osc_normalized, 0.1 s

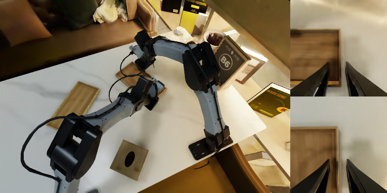R 516 -183 35, 36 14 -92, 38 -92 1, 37. L 307 -163 33, 26 -59 -77, -92 -40 0, 37. Camera -10 19 710, 44 -19 -88, -39 -92 0

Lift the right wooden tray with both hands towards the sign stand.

[0.002, -0.002, 0.001, 0.000, 0.000, 0.000, 0.26, 0.000, 0.000, 0.000, 0.000, 0.000, 0.000, 0.26]
